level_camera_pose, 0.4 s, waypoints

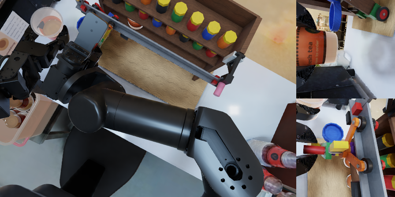R -125 595 210, 4 84 54, 85 26 -47, 23. L -255 635 291, 19 45 87, -98 1 21, 66. Camera 840, 9 99 9, 100 -9 0
R469649302504584554585526453023 L436659323519545587402501521066

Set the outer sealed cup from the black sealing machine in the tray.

R469649302504584554585526453022 L447654325542544579412500547054
